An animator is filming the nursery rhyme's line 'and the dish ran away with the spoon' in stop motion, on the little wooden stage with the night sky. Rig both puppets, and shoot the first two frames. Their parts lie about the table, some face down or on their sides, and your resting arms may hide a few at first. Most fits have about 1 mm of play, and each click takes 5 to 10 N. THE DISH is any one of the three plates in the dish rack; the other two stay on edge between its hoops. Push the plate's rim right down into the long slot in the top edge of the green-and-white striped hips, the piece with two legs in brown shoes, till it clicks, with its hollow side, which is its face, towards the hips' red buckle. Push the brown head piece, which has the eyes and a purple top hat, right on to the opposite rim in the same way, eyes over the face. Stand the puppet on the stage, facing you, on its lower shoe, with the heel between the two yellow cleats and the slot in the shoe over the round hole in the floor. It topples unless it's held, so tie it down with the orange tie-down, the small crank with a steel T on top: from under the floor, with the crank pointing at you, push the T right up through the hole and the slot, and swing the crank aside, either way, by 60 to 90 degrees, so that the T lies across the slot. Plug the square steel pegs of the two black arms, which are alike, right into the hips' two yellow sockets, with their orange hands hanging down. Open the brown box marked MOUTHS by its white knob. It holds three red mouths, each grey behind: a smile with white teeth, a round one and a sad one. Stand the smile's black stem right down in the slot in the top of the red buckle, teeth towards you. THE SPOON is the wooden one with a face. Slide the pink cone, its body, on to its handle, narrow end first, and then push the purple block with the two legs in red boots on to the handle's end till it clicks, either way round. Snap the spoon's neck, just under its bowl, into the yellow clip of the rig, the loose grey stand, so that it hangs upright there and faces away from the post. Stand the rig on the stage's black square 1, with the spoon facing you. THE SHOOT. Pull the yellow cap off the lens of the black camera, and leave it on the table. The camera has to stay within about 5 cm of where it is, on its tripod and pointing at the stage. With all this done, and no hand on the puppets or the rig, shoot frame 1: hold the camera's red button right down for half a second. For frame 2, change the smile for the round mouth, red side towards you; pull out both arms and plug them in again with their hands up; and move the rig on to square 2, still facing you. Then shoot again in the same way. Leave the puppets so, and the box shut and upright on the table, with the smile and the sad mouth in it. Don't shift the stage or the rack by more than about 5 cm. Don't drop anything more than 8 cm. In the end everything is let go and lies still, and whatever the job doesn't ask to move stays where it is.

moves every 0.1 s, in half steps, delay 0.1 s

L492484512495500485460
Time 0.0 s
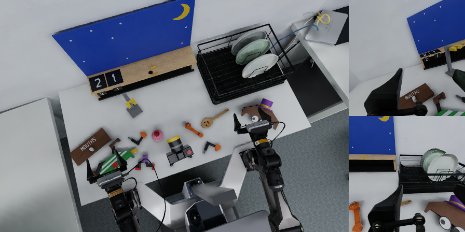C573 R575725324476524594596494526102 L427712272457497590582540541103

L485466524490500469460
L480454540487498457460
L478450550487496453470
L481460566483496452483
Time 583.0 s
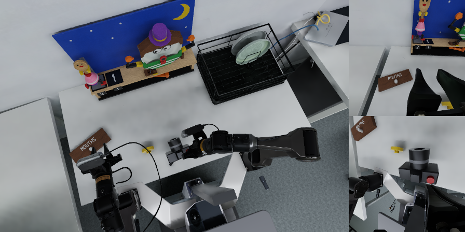C573 R512726277463593495583536544000 L427704279466545582593502538037

R502520488498498495500
R503516491
R503510492
R503506492
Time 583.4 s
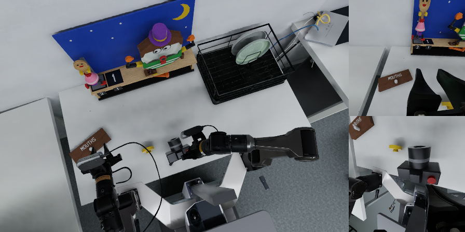C573 R512728277463593494583535543000 L427704279466545582593502538037

R505506493
R504504495
R504504495
R504504495
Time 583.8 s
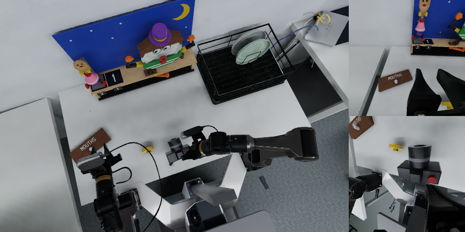C573 R512729276464593494583535544000 L427704279466545582593502538037

R503504497
R503504499
R503502499
hold
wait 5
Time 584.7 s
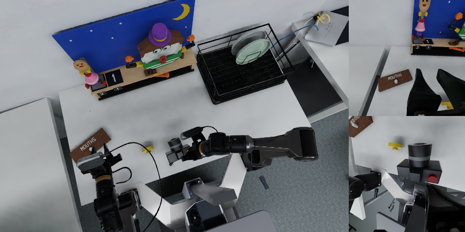C573 R513729276465593494583534544000 L427704279466545582593502538037

R499510504
R498518506
R498516506
R494514506
R491512507
R490510509
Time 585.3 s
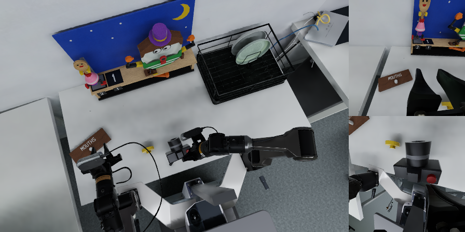C573 R513732276466594493583533545000 L427704279466545582593502538037

R492510510
R492512510
R492514512
R492518512
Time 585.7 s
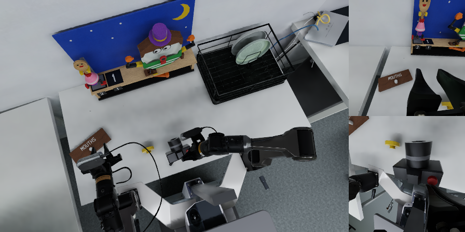C573 R513734276465594493583534545000 L427704279466545582593502538037

R494514511
R495510509
R497510509
R499510510
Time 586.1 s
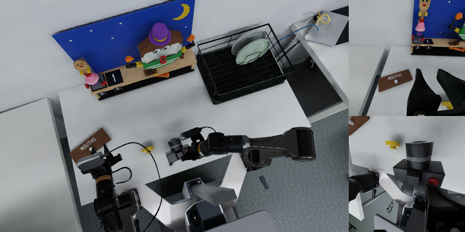C573 R512734276465593492582535545000 L427704279466545582593502538037

R499510510
R499510510
R499510508
R502510507
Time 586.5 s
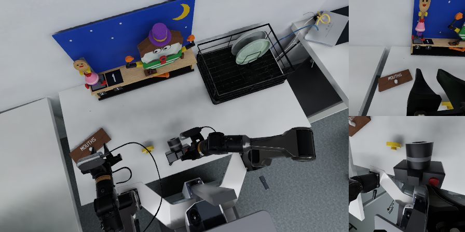C573 R511734276463593493582536544000 L427704279466545582593502538037

R502508505
R506508502
R506508502
R506508502
R506508502
R506508502
R506508502
R506508502
R506508502
R506508502
R506508502
R505492498
R507478492
R510468489
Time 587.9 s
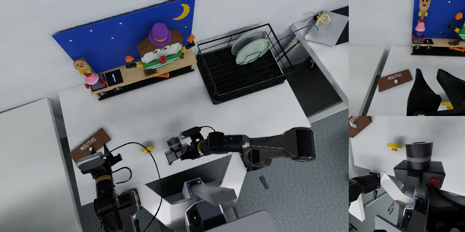C573 R511734277463593493582536544000 L427704279466545582593502538037

R511458487
R506462489
R501468490
R496468492502498507500
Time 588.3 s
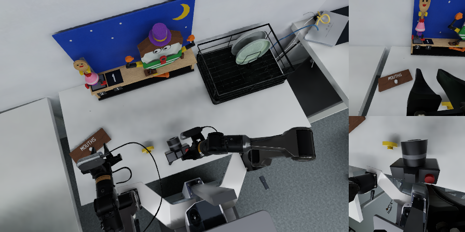C573 R514733277469595494585531543000 L427704279466545582593502538037

R490466492500498511500
R490466492500498511500
R490466492499498510500
R492470493499500508500
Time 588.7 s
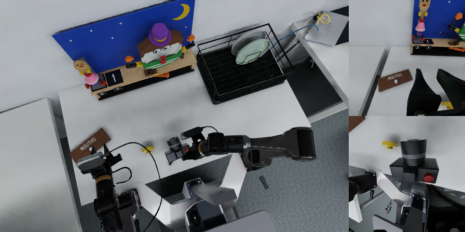C573 R514732276468594494584531544000 L427704279466545582593502538037

R495480496
R497490497
hold
hold
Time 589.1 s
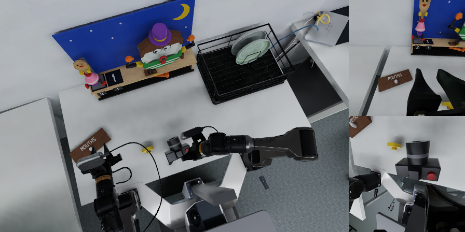C573 R513729276465593494583534543000 L427704279466545582593502538037

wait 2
R505492527504502506540
R512482557511504512540 L498500499498498499500
R513480566512504515530
R520482575516506514510
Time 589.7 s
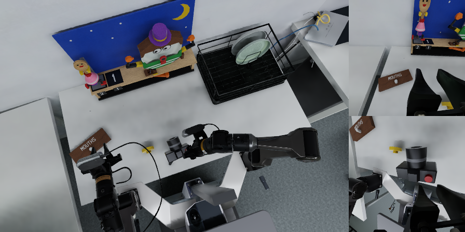C573 R514726281460592497582537543039 L426704279465545582592502538037

R523482578518506515500
R528480584520506515500
R519488562515504512500
R524488559518504510500
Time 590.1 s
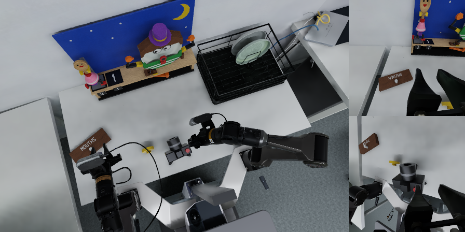C573 R517722293453588507581540544040 L426704279465545582592502538037

R531486562519506511500
R539480575524508515500
R529486557519506511500
R534486554523506508500
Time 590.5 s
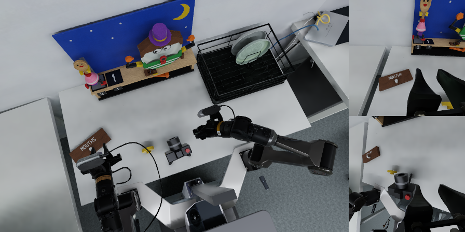C573 R523719303448583518580540545040 L426704279465545582592502538037

R542486557523508506500
R550482568529510508500
R558480569532512507500
R562478566534512506500
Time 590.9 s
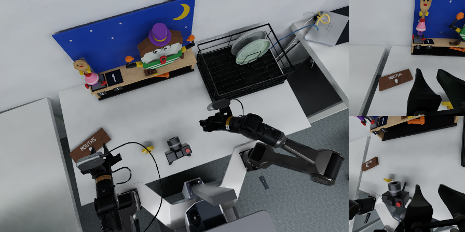C573 R530715312446578531580538546040 L426704279465546582592502539037

R559480557533510503500
R562482553534512499500
R567482551535512497500
R559484542530512498500
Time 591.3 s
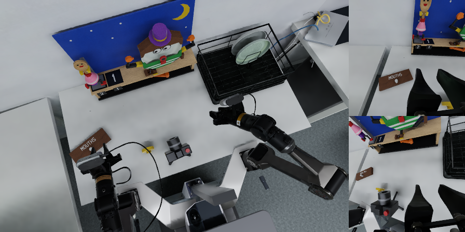C573 R539711320447571546583532547040 L426704279465546582592502539037

R563484539534512495500
R568482536534514493500
R556486528527512495500
R557486524529514491500
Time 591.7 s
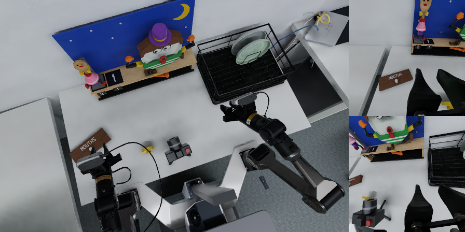C573 R550708326453563562587521545040 L426704279465546582592502539037

R552486520526514492500
R553490519524514492500
R539494516519510494500
R532494511517508493500
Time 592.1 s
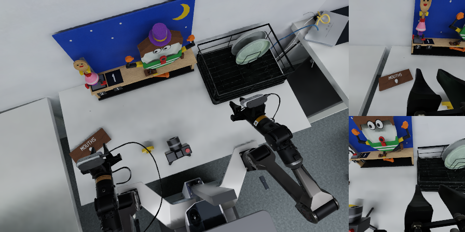C573 R559705328460555573591511541040 L426704279465546582592502539037

R525496509515506495500
R525496509513508494500
R523498508511506493500
R523498508510506495500
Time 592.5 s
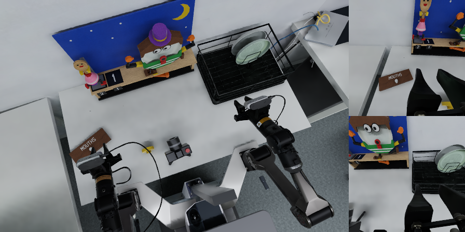C573 R563704329464551578592505539040 L426704279465546582592502539037

R521498507510506495500
R519498507510506495500
R517498506510506497500
R511500506506504500500
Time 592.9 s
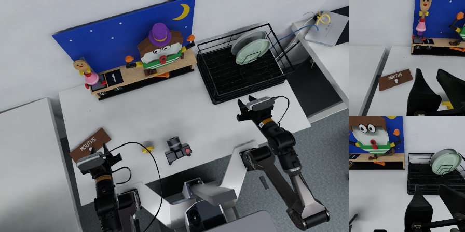C573 R566703329469548582593500536040 L426704279465546582592502539037

R506502506
R502502505
R501504504
R501504504
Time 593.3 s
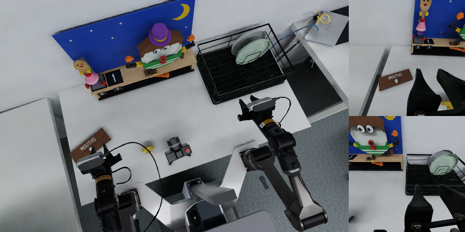C573 R567703330470547583594498535040 L426704279465546582592502539037

R501504504
hold
hold
hold
